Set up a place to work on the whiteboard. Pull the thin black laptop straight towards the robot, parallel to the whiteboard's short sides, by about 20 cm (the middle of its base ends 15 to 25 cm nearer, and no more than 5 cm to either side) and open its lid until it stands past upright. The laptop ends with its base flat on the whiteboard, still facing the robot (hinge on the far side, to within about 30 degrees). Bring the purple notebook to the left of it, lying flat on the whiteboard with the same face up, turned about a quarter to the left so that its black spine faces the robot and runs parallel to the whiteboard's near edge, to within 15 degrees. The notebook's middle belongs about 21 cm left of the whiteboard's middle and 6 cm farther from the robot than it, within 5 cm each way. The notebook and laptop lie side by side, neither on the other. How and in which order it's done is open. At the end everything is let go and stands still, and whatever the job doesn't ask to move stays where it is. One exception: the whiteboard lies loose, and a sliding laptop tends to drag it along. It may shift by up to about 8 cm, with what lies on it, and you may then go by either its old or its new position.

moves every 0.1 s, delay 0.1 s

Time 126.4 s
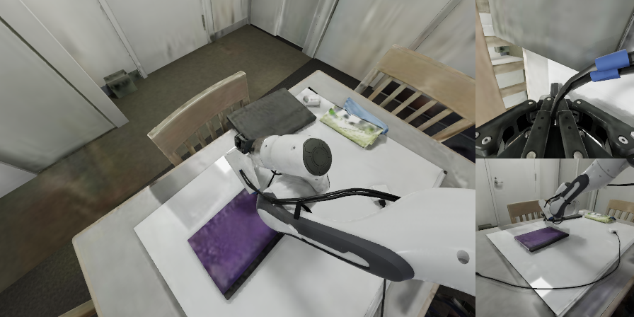C563 R497636326457576549551565443000e589538219

R522516474494500496500
R522516474494500495500
R523516473494500495500
R523516473494500495500
R523516473494500495500
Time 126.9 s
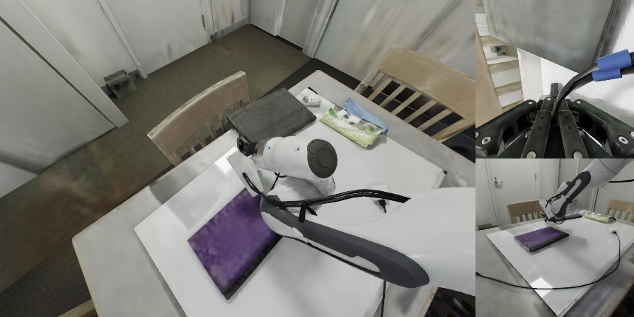C563 R499636323458578547552563442000e589534218

R523516473494500495500
R523516473494500495500
R523516472494500495500
R520512476495500496500
R516508480495500496500
